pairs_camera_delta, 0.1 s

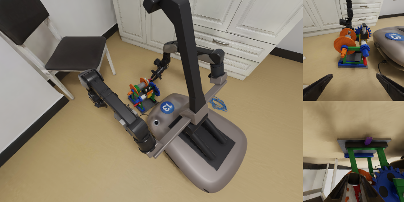R -5 -193 1205, -68 73 4, 66 63 -41, 21. L -233 5 964, 50 -4 86, 69 62 -38, 95. Camera 1061, 0 -53 -85

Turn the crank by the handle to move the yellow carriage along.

R: position x=-6 y=-11 z=-1 rotation rx=+0.8 ry=-0.6 rz=+1.0 grip=-21 | L: position x=+0 y=+0 z=+0
